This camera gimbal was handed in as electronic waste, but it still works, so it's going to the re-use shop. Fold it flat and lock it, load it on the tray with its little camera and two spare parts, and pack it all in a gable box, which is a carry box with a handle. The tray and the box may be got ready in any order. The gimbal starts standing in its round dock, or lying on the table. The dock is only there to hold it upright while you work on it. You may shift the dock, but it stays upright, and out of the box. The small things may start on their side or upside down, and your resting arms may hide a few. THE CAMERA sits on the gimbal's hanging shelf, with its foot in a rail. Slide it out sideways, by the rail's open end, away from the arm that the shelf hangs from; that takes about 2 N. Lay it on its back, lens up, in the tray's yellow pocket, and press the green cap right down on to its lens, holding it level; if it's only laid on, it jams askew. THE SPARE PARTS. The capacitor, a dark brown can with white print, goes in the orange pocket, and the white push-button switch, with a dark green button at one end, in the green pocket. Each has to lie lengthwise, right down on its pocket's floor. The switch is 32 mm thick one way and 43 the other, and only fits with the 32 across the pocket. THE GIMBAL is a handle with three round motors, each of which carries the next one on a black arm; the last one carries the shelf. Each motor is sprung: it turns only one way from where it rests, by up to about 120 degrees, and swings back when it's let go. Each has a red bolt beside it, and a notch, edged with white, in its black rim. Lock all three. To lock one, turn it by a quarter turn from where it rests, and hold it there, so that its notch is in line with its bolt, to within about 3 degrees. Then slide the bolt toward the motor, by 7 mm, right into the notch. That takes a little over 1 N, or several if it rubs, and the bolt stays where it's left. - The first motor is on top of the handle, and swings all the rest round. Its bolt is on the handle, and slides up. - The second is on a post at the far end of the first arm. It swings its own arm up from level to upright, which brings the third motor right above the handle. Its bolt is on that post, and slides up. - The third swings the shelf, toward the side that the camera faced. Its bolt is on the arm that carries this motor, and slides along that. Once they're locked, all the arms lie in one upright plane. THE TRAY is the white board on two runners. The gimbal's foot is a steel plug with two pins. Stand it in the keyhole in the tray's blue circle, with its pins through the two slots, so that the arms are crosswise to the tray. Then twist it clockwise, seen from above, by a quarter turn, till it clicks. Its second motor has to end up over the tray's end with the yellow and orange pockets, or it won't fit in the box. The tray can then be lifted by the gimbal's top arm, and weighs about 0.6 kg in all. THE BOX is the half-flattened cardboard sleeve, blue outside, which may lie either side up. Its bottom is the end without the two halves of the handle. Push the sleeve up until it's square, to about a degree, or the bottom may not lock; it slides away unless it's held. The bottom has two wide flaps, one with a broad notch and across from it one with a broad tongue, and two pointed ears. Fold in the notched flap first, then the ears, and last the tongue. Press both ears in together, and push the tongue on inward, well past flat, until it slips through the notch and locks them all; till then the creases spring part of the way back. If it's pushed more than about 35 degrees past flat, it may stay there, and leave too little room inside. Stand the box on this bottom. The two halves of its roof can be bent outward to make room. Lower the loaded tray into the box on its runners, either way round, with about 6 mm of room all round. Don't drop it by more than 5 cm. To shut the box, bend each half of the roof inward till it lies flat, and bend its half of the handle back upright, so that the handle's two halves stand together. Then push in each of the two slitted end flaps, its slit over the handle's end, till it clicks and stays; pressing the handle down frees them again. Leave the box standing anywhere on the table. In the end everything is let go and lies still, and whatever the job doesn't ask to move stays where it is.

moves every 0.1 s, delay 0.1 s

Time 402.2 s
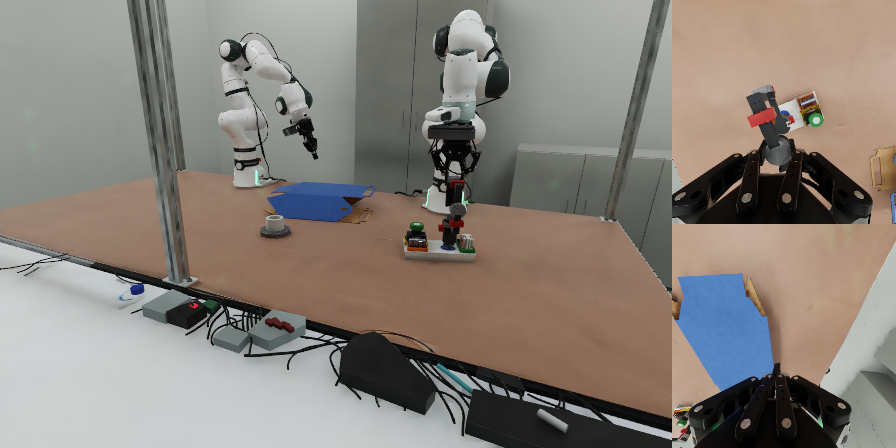C519 R477575711533594491526501596000e378454782 L590565535505600503411503546041e617456641

L500499499496500501490
L500499498496500501490
L500499497497500501490
L500499496
